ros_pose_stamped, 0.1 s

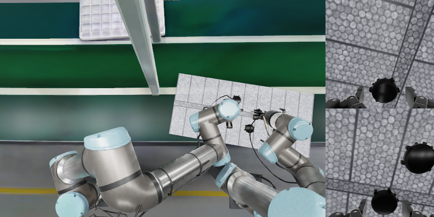R 394 -469 25, 29 0 -96, 0 100 0, 62. L 385 -309 21, 2 -29 -96, 100 7 0, 73. Camera 294 2 993, 13 3 -99, 0 -100 -3
right_pose: {position: {x: 0.3937, y: -0.4691, z: 0.0251}, orientation: {x: -0.002, y: 0.989, z: 0.000, w: 0.148}}
right_gripper: {position: 0.0623}
left_pose: {position: {x: 0.3850, y: -0.3090, z: 0.0214}, orientation: {x: 0.675, y: 0.723, z: -0.098, w: 0.109}}
left_gripper: {position: 0.0727}

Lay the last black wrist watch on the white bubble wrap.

right_pose: {position: {x: 0.3937, y: -0.4770, z: 0.0607}, orientation: {x: 0.004, y: 0.990, z: -0.001, w: 0.142}}
right_gripper: {position: 0.0744}
left_pose: {position: {x: 0.3860, y: -0.3010, z: 0.0589}, orientation: {x: 0.656, y: 0.741, z: -0.098, w: 0.105}}
left_gripper: {position: 0.0742}
